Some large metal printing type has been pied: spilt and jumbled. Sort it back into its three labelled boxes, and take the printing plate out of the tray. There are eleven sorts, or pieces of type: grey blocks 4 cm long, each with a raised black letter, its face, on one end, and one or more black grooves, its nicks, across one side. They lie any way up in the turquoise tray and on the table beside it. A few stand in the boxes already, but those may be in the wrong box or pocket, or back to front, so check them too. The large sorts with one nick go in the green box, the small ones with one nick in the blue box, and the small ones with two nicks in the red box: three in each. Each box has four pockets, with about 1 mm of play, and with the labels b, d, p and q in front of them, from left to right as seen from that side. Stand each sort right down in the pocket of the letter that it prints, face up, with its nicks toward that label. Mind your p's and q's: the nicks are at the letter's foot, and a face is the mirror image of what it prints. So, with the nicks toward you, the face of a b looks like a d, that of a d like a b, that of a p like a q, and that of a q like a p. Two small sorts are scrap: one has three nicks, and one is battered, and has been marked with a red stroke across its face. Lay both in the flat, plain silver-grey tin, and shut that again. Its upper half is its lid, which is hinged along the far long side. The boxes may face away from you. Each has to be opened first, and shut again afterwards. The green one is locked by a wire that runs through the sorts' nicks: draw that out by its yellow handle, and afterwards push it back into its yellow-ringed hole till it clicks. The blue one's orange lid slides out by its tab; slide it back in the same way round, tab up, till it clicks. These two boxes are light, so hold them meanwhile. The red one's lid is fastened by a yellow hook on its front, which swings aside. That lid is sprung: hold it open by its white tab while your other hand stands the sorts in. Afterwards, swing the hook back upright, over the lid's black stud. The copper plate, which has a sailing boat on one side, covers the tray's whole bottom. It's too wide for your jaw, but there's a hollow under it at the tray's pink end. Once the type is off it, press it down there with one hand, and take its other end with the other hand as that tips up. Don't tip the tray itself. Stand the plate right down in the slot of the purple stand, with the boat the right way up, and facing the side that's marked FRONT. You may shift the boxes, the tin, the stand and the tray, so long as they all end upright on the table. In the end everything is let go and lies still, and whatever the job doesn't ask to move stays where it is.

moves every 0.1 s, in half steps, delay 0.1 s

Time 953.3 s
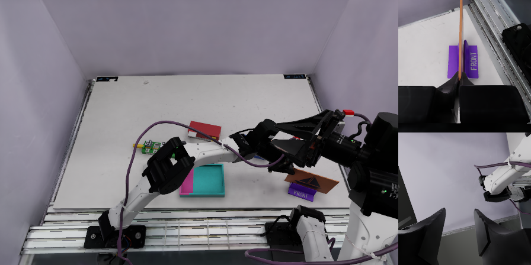C555 R537609326424517563501597474044 L578693341588534467465500406003

L500528502
L500526502
L500524502
L503522504
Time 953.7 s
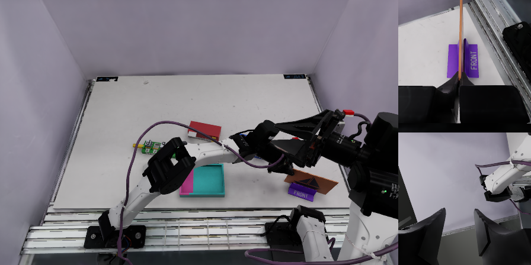C555 R537609326424517563501597474044 L578694341588534467465500406003

L503520504
L500516502
L500508502
L500506502
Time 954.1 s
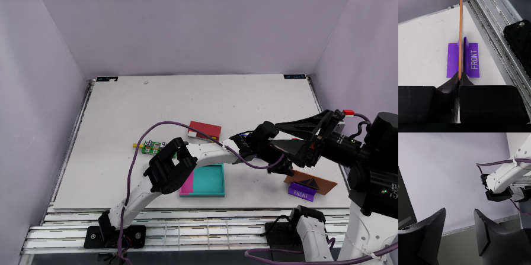C555 R537609326424517563501597474044 L579696341588534466464500407003

L500506502
L500504502
L500506502
L500504502
L500504502
L500504502
L500504502
L500504502
L500504502
L500504502
L500504502
L500504502
L498504502
L498504500
L498504500
L498504500
L498502502
L500498502
L500498502500500500528
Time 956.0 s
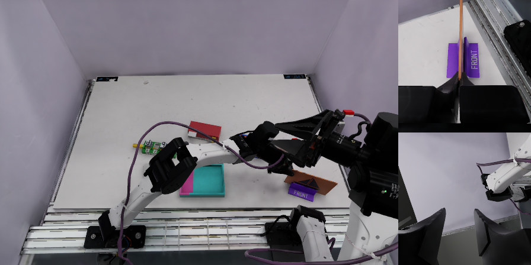C555 R537609326424517563501597474044 L579696341588534466464500407003

L500498502500500500528
L500496502500500500524
L500488500
L500478500
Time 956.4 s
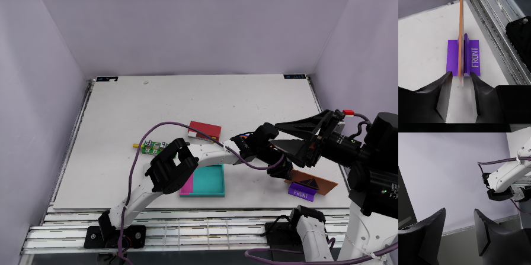C555 R537609326424517563501597474044 L579699341588535467465499406030

L500476500
L500476500
L500478500
L500478498
L502478498
L502480498
L489474506
L478472514
